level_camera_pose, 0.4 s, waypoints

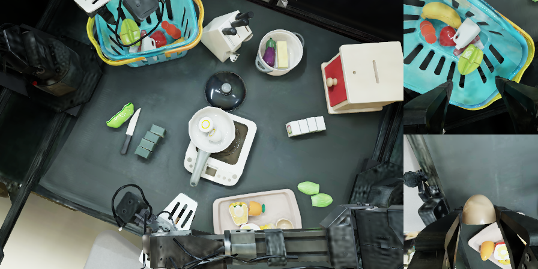R -55 627 -116, 0 100 -1, 54 0 84, 37. L -170 527 354, 0 100 0, -67 -1 -74, 55. Camera 706, 1 99 15, 100 -1 0
R486657221500600499554500584037 L458632339500600500433499426055

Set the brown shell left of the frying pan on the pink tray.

R523651225500600499561500579000 L458631339500600500433500426054
